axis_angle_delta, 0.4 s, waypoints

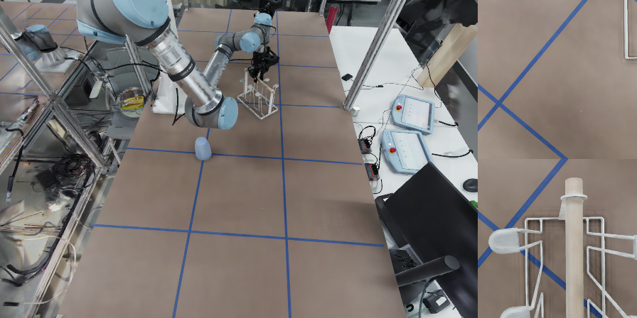R 458 -11 175, 0 0 -100, -77 -64 0, 37. L 474 313 287, 0 0 -100, -77 -63 0, 37. Camera 415 -1135 1006, -3 58 -81, 100 6 1

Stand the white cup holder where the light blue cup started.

right position: 0.1 -0.5 0.5; rotation: -0.15 0.12 -0.98 0.8; gripper: 0.0
left rotation: 0.31 -0.87 0.38 0.1; gripper: 3.8
